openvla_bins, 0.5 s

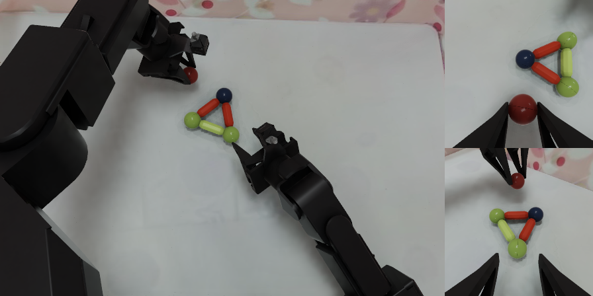R 46 -14 743, -54 -54 65, 80 -57 19, 45. L -68 -147 778, 50 35 79, -26 93 -25, 33. Camera 790, 7 -24 -97

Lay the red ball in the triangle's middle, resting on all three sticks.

128 128 128 128 128 128 117 143 151 122 122 144 199 60
